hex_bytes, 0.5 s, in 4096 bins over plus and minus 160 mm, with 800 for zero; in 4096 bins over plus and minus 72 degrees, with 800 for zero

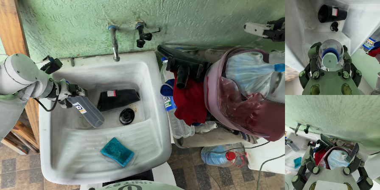R 320 322 297, -29 57 77, 93 -2 36, 120. L -186 655 189, 41 91 6, 86 -41 31, 58. Camera 984, 8 95 30, 100 -8 0

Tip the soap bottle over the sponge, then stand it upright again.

8008008008008008000005E39E56357356346FFD8B
